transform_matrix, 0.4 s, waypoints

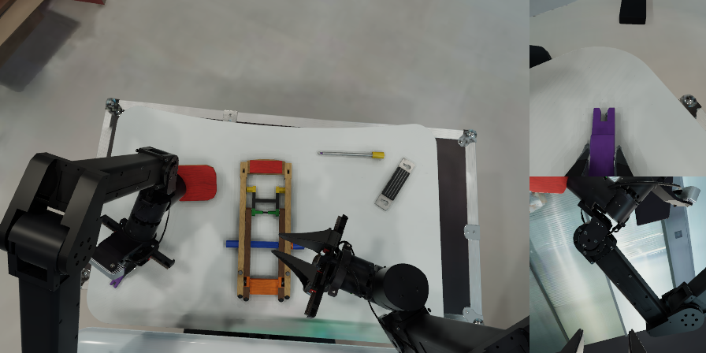R 247 -25 173, 32 95 -8, -91 33 26, 27. L 183 287 10, -74 40 -54, 48 87 -1, 14. Camera 226 3 759, 22 1 -98, 7 -100 0
right matrix: -0.274 -0.908 0.317 0.247 0.012 0.326 0.945 -0.025 -0.962 0.263 -0.078 0.173; gripper: 0.027
left matrix: -0.463 0.484 -0.743 0.183 0.270 0.875 0.402 0.287 0.844 -0.014 -0.536 0.010; gripper: 0.014

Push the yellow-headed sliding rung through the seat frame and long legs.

right matrix: -0.274 -0.908 0.319 0.247 0.013 0.328 0.945 -0.026 -0.962 0.263 -0.077 0.173; gripper: 0.028
left matrix: -0.458 0.503 -0.733 0.183 0.267 0.865 0.426 0.291 0.848 -0.001 -0.530 0.011; gripper: 0.000
